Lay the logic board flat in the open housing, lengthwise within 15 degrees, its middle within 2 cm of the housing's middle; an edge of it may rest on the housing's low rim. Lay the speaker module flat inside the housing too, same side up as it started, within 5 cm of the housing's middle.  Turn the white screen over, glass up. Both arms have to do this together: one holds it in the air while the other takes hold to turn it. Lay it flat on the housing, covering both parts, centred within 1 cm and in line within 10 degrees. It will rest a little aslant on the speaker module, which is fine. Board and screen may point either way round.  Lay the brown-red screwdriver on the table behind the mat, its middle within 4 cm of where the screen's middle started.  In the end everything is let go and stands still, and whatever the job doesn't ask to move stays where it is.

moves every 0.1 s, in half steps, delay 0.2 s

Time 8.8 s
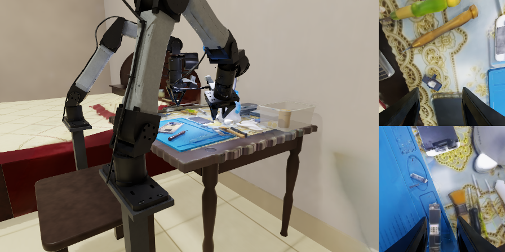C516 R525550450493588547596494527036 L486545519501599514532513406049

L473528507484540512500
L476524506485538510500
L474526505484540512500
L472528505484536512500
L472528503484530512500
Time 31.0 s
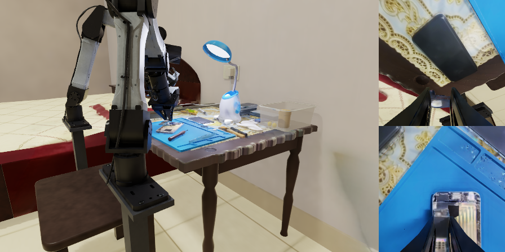C516 R480556468513589544596499473018 L462535505487599502488500401024

R503520488494502500490
R501522488493502502490
R501522488493502502490
R501522488493502502490
R501522488493500502490
R501522488493500502490
R499520487493500502490
R499520489493500502490
R499520489493500502490
R499520489493500502490
R499520489493500502490
R499520489493500502490
R499520489493500502490
R498516491
R500510494
R500508494
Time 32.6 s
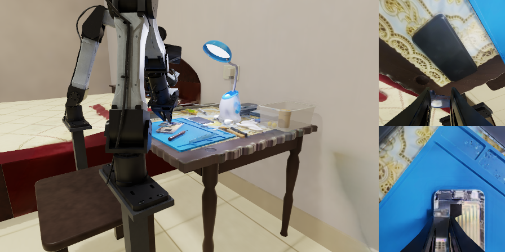C516 R479557467512590542596499474018 L462535505487599502488500401024

R500508494
R500508494
R500508494
R500508494
R500508494
R500508494
R501506496
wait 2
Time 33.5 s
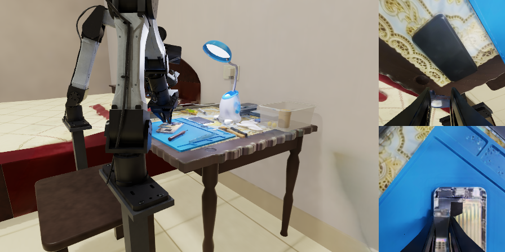C516 R479558466512590541597499474018 L462535505487599502488500401024

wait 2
R507498498
R512496495
R515494492501502498490
R512492495
R502490501
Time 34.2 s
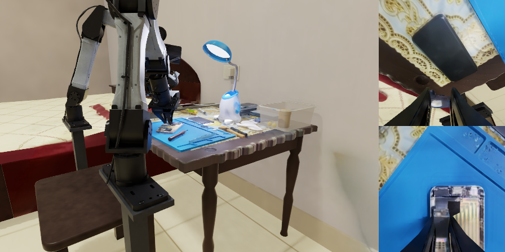C516 R481559465512591540596500472018 L462535505487599502488500401024

R497490510
R497490510
R498490508
R498490508
R498490508
R498490508
R498490508
R498490508
R498490508
R498490508
R498490508
R500490508
R500490508
R500490508
R497486510
R497484512
R496484515
R495486519
R497486520
R498490514
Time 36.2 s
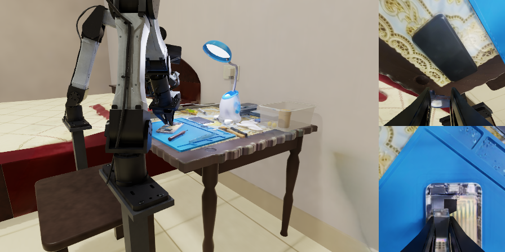C516 R481559465512591539596499472018 L462535505487599502488500401024

R499494510
R500496508
R499496510
R499496510
R499496510
R499494510
R499494510
R500496506
R501498504
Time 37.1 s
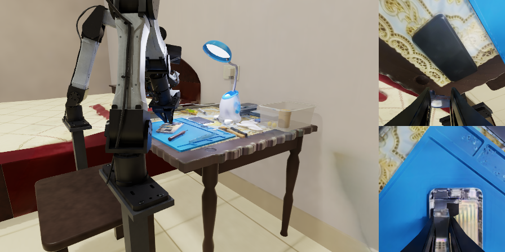C516 R480558467512591541596500473018 L462535505487599502488500401024

R501498504
R501498504
R499498504
R499498504
hold
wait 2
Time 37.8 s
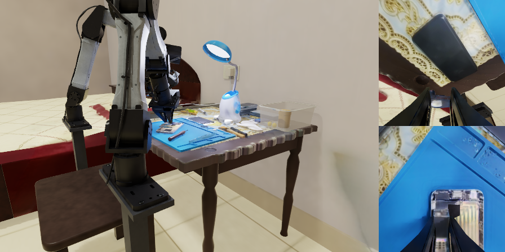C516 R480558467512591541596500473018 L462535505487599502488500401024

hold
hold
hold
R502500501500500500514
R502500501500500500509
R500500500500500500505
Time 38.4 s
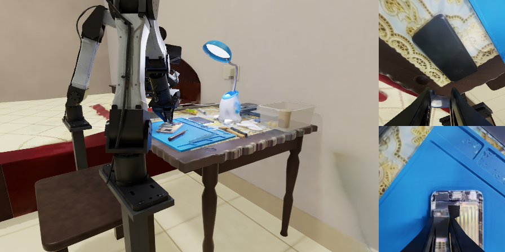C516 R480558467512590541596499473019 L462535505487599502488500401024

hold
R499478502506500500500
R498454506513498499500
R499444502515498500500
R499434498518500501500
R498432470523504508500
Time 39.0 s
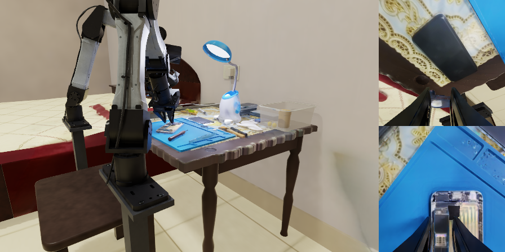C516 R480557468512590542596499473027 L462535505487599502488500401024

R498440439522508518500
R498462441516506519500
R497472437517506521500 L504506472498504499490
R494480426516506523500 L508514442498508499490
R491480411516508525500 L509518422496510499490
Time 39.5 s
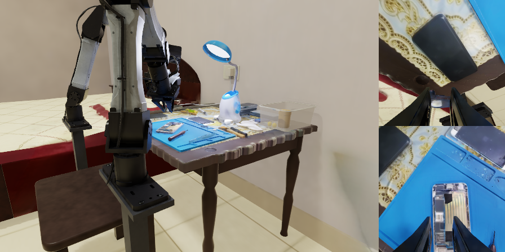C516 R480545462511585552595507470027 L462535505487599502488500401024

R492474417518508526500 L515522409496510499490
R490480416518506526500 L518526412498510499490
R490486414518504526500 L524528413499510498490
R488494437513502520500 L519520437501506498490
R486494446512500518500 L527514439499506496490
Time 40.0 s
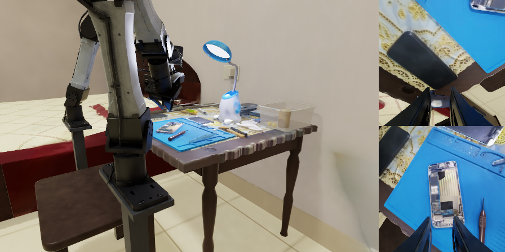C516 R480541446504580560591522465027 L466538491489599501479499402024

R487498442512500518500 L541512435500508494490
R489498433512502518500 L551514421500512492490
R489500451508500515500 L535510439500510494490
R486506461507496512500 L540510447499510496490
R486512461503494511500 L552510446500514494490
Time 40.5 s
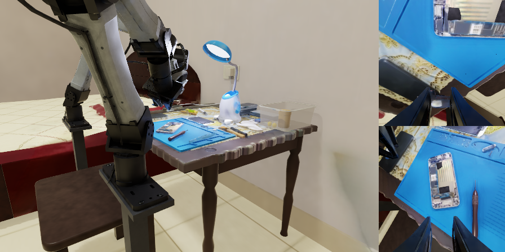C516 R480537436501573568588532464027 L472541478490599502471499404024

R487512457504494509500 L560516440499518496490
R489508472504494507500 L555518445503518497490
R490510483503494505500 L549516459505516497490
R491516489 L541512472505514495490
R492516490499496502500 L533508478507512496490
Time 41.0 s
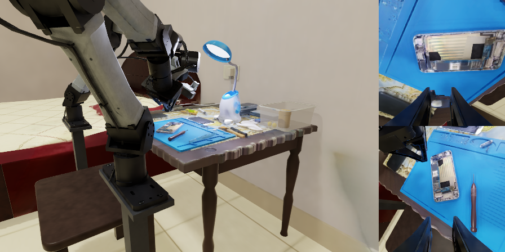C516 R480535431498571571586537465027 L484544468494600502464500407024

R494516490 L521504485507512498490
R494516490 L517506484506510500490
R494516490 L514506485504510499490
R494516490 L515508483504510499490
R492516490 L513506483504510499490
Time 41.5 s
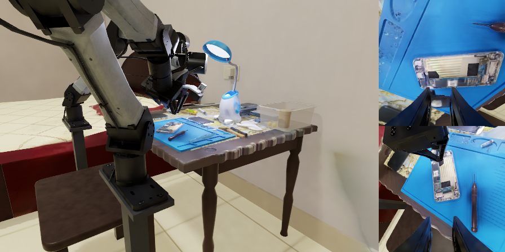C516 R480535431498571571586538465027 L491546465496600503461501408024

R494512492 L513506483504510499490
R497504495 L508504486504510499490
L501500490502506499490
L496496493501504498490
R497502497 L495496495
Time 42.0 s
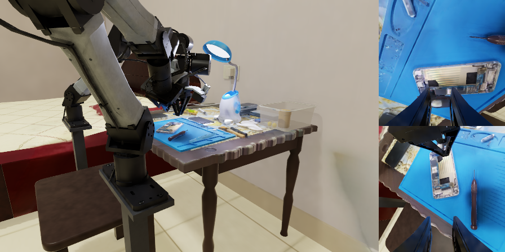C516 R479537430497572570586538465027 L494547463496600503460501408024

R497502497 L493494494
L493496496
L493496496
L493496496
L493496496
L493494496
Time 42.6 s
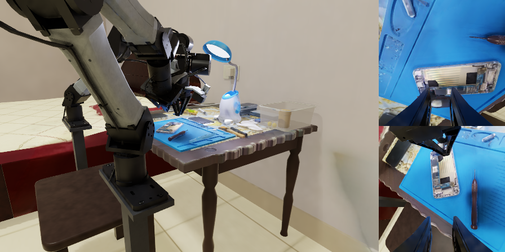C516 R479537430496571570586538466027 L494547463496600503460501408024

L493496496
L493496496
L493496496
L493496496
L493496496
L493496496
L489520495505500505490
L488542492508496510490
L488556492509494513490
L488556492507494512490
L488550492508494510490
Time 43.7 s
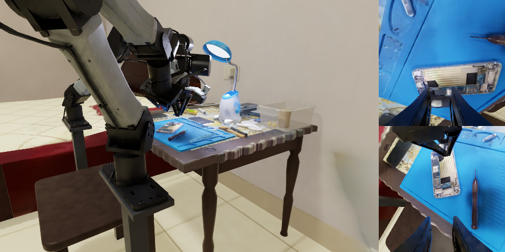C516 R479537430496571570586538467027 L493548463495600503460501408024

L489540495506496508490
L489534495506498508490
L489538495506498508490
L489536495506500508490
L489534495506500508490
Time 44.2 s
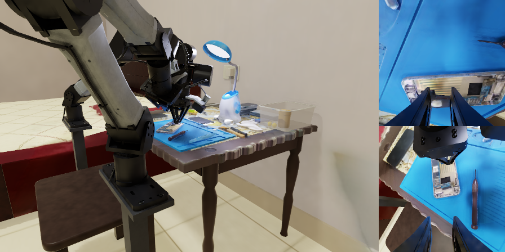C516 R479537430496571570586538467027 L492555463489599504463500407024

L493520496503500505490
L499504496500500500490
L502498494
L501500496
hold
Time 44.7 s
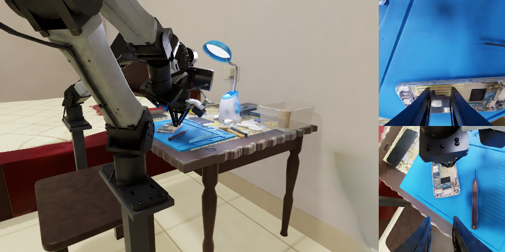C516 R479537430496571570586538467027 L492557463487599505463500407024

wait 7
L499498496
L499498498
hold
hold
hold
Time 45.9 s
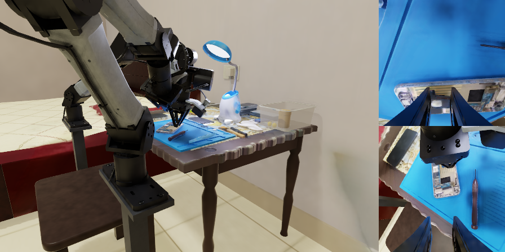C516 R479537430496571570586538467027 L492557462487599505463500407024

L498500499500500500526
L498500499500500500526
L498500499500500500516
hold
L501476498499500496500
L503454497497500489500
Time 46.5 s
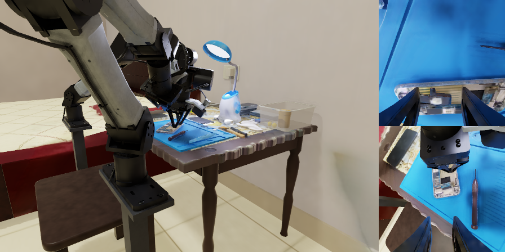C516 R479537430496571570586538467027 L492558462488599505463500407049

L505436504496502484500
L508422508493502479500
L488426528489510480500
L466438547488518484500
L454452556489522489500
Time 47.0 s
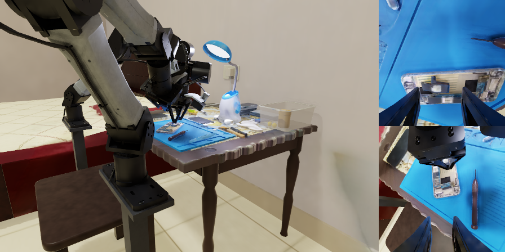C516 R479537430496571570586538467027 L492551462494600503462501407049

L457456567489524489500
L454460568489528487500
L454460570487532486500
L470466548491526489500
L492472552490532485500
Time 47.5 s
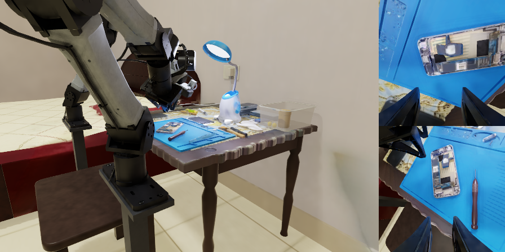C516 R479537430496571570586538467027 L482544472502600498453499412049

L506480560489540480500
L528492564488542482500
L552498554490540483500
L570506538490540485500
L566510524491532487500
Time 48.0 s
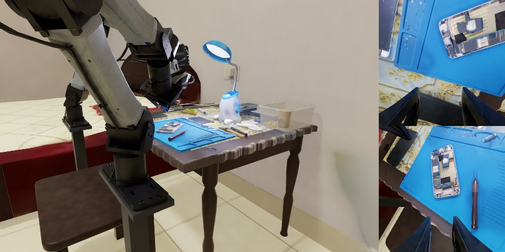C516 R479537430496571570586538467027 L482541484511599492439500421049

L568518523491530489500
L577518523491528489500
L588520526489528487500
L582522527491526489500
L568518523492524492500
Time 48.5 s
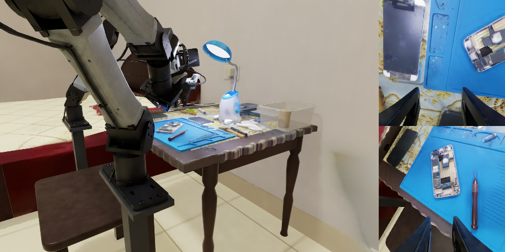C516 R479537430496571570586538467027 L496544488516598485426502433049

L557512518492520492500
L546510515492518492500
L532508513493514494500
L523508513493510496500
L522508512495510496500
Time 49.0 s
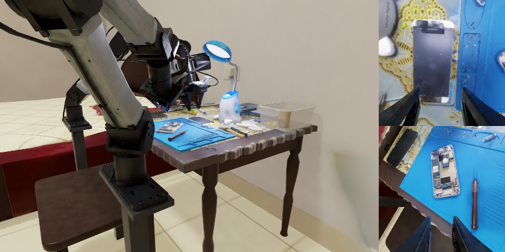C516 R479537430496571570586538467027 L510547491521596481419506442049

L523510515495508496500
L520512516494508498500
L519512515494506498500
L515510514494506498500
L508502510
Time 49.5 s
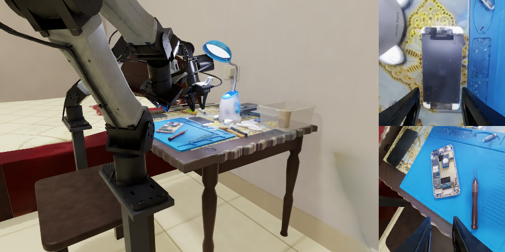C516 R479537430496571570586538467027 L513548491522595479417508445049

L504496507498502499500
L502498507
L504498509
L502498509
L502498509
L504498509
L502498509
L504498509
L502498509
L502498509
L502498509
L502498509
L502498509
L502498509
L502526509496502505525
L500548508495502511525
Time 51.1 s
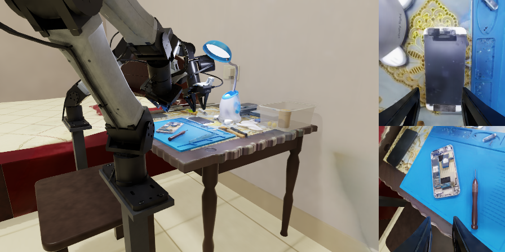C516 R479537430496571570586538467027 L514548492522595479416508446049

L500550508493502511512
L493556509493502511500
L492546508493502509500
L488542507493502511500
L485550508493502511500
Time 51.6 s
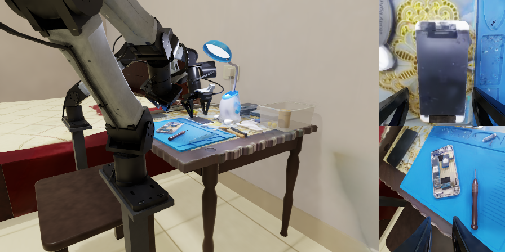C516 R479537430496571570586538467027 L514554492518596478416503446073

L485552508493502511500
L487546509493502509500
L492536508494502507500
L494522507496502505500
L498508506499502502500
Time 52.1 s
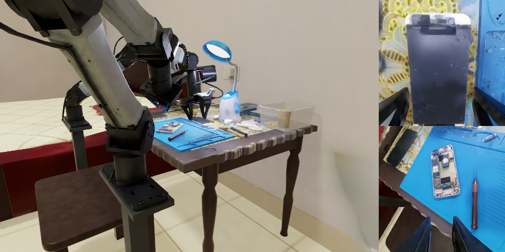C516 R479537430496571570586538467027 L513558492515596478416501446073

L498508506
L498508506
L498508506
L498508508
L498510508
L498508508
L498510506
L498510506
L498508506
L498508508
L498508508
L498510508
L498508506
R500500500498500499540 L499508502499500502495
R500500500498500499540 L501506498500500500495
R500498500500500500534 L500506500500500500490
R499498502500500500517 L499506504500500500490
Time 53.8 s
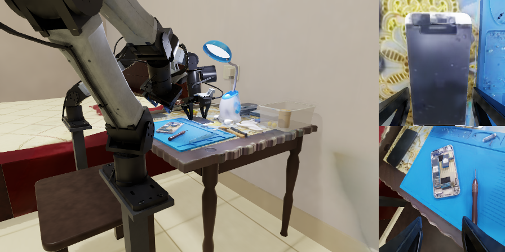C516 R479537430496571570586538467056 L513559492515596478416501446070

R500500500500500500508 L495506503499500502490
L495506503499500502490
L495506503499500502495
L495506503499500502495
L497478503501500498495
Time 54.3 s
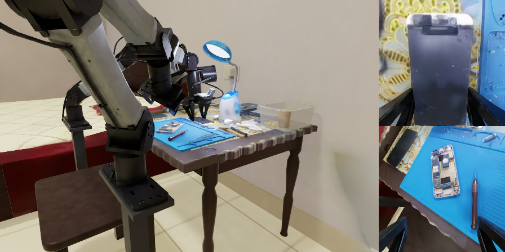C516 R479537430496571570586538467082 L513559492516596478416501446060

L498452501500500494505
L501434502497496489500
L505414504494492484500
L495410495481484485500
L484418481469476485500
R506506508505506512500 L476428475457470490500
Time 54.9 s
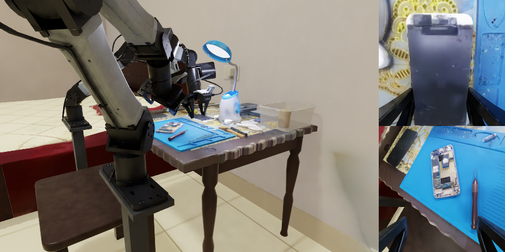C516 R479537430496571570586538467082 L513554492519596478417503444060

R512512516511514522500 L470434475452468495500
R516510523516518531500 L471436476449466496500
R516508525517518538500 L471434471447466498500
R517502530519516543500 L472430467444468499500
R514500531521514543500 L470428467444470501500
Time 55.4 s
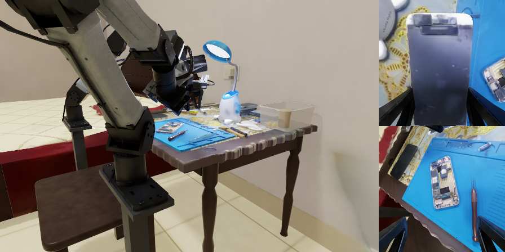C516 R483537433498563577581547464082 L507546488527589462429492431060

R512500532523512546500 L472428467444470501500
R512500532522510548500 L472428467443472503500
R514502533522510550500 L474428468443472505500
R516504533521508551500 L475428470443474505500
R516504533521504551500 L474430472443472505500
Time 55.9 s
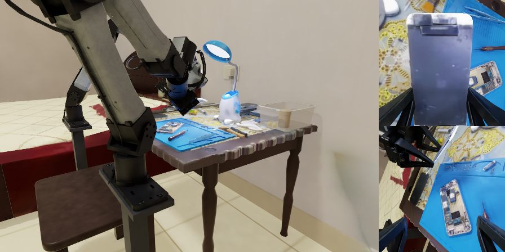C516 R490534442496544590564570468082 L500540482533576444444468424060

R517506536521502553500 L472432474442472507500
R522496541521498551500 L471436477443472509500
R527488547522496550500 L470438479445472512500
R517488536514496539500 L478450488456480511500
R523480544517494538500 L479454492458478509500
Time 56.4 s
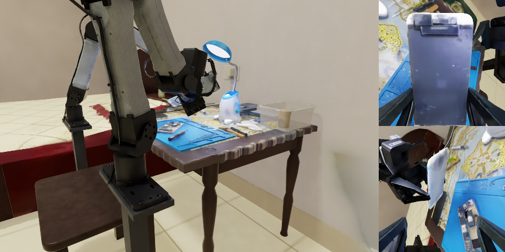C516 R497531451493523597543589483082 L495534478543558431459445428060

R532476550523492537500 L484458498459472507500
R541482555522490539500 L482462499454466510500
R534492549516488542500 L485466500453466514500
R520494534508490531500 L487476503460476516500
R515492529507490527500 L488482505458478517500
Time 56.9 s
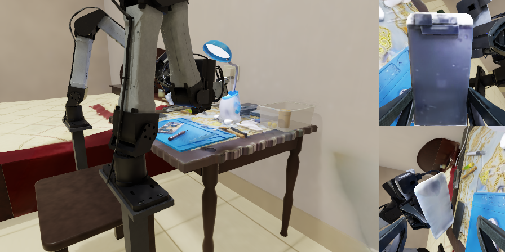C516 R504528460488504599524597499082 L492530476557541429470430435060

R515488527509490519500 L492480506455478513500
R513492522505494514500 L490488506452478516500
R505496514502496509500 L490500506452482522500
R499494510 L492508506456486523500
R499494510 L494510507452488522500
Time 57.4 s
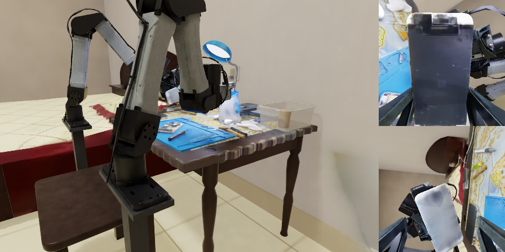C516 R507527464485497599511599504082 L491530476567526431481415450060

R502496509 L493514509447488521500
R502496509 L493518509444492524500
R501496511 L493520509444496528500
R501496511 L495520509453498527500
R501496511 L497516510462500525500
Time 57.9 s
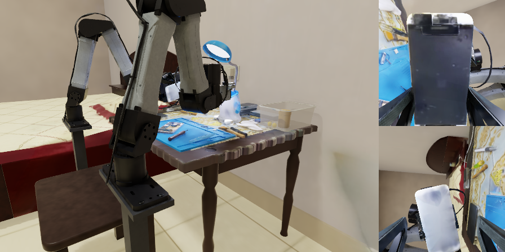C516 R507527464485497599509599504082 L491528475572506431483405474060

R501496511 L501510511476500518500
R501496511 L506502510487498509500
R501496511 L508494510
R502498509 L508494510498498499500
R501500504 L508496510
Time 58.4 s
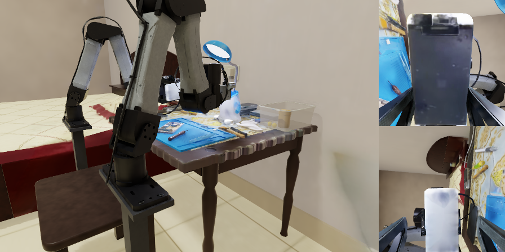C516 R507527465485497599510599505082 L490530475572499431492401492060

L508496510
L508496510
L508496510
L508496510
L508496508
L507496506
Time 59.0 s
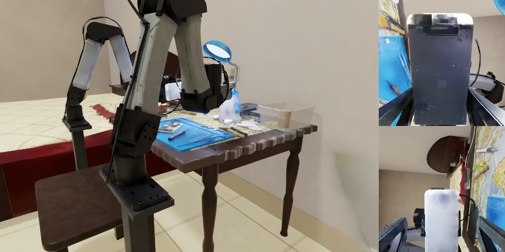C516 R507527465484496599510599505082 L490529475572499431493400493060

L505498504
L505498504
L505498504
L505498504
L505498504
L505500504
L503500503
hold
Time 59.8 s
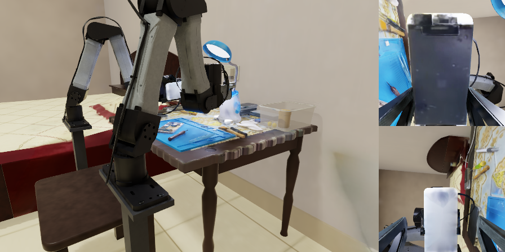C516 R507527465484496599510599505082 L491529476573499432492401493060

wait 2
R486502527
R474504549498498499500
R471506552
R477506546
R487506538496506499500
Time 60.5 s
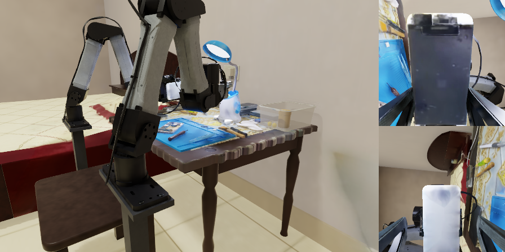C516 R504526470480496598510599506082 L491529476573499432492401493060

R489506534496506499500
R493504527499506498500
R494506523499506498500
R496508522499506498500
R495506519499506498500
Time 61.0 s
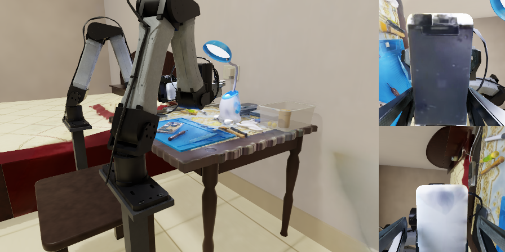C516 R499526477479497598509599505082 L491529476573499432492401493060

R495506519496506499500
R498506514496506499500
R500502506
R503496497500504500500
R501498496
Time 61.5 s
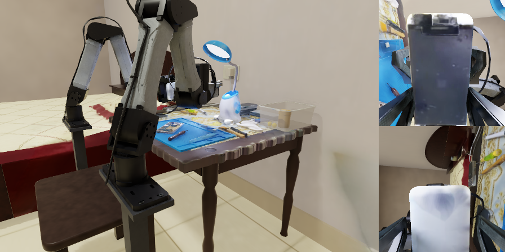C516 R498527480480497598509599505082 L491529476573499432492401493060

R501498496
hold
hold
hold
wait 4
R499498498
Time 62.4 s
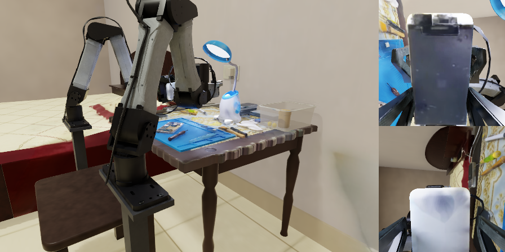C516 R498527480481497598509599504082 L491529476573499432492401493060

R499496498
hold
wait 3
R498500499501500498495
R498500499500500500495
R500500500500500500490
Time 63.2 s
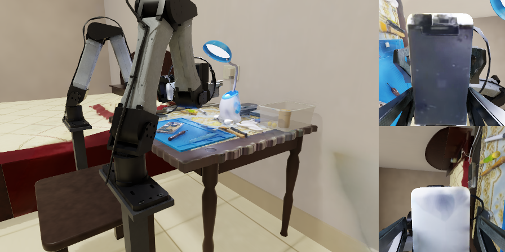C516 R498527479481497598509599504081 L491529476573499432492401493060

R500500500501500498490
R499500502501500498490
R498500501501500498490
R499500502501500498490
R500500500501500498490
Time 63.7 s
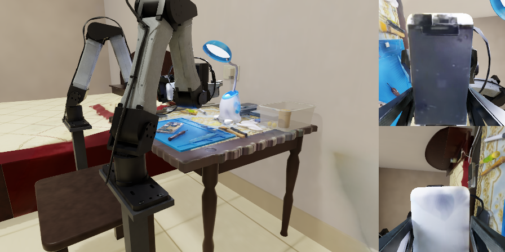C516 R498527479482497598509599504064 L491529476573499432492401493060

R498500501501498498490
R498500501501498498495
R490506491491504489495 L500500500500500500527
R483514481483510479495 L500502500500500500527
R478512473478510467505 L500500500500500500515
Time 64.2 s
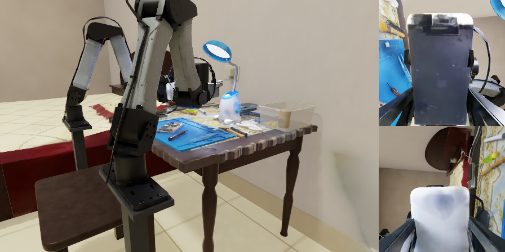C516 R498527479482499598509600503060 L491529476573499432492401493066

R482506476479510457500
R487506480480506453500 L482498522
R489510480478504450500 L463496546498502499500
R497506489488502461500 L462496539
R499494496490500460500 L451500536501504504500
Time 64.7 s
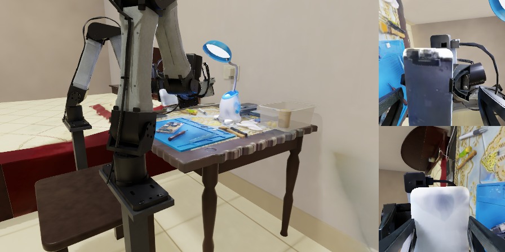C516 R493532473487523597524595480060 L490528479573498432491401492086

R499492498486498461500 L442500538504506507500
R499484504491498466500 L448494531505504504500
R500474508494494463500 L442482523513504499500
R500478506488494459500 L434482515515504504500
R495482503483490456500 L433476517517502498500
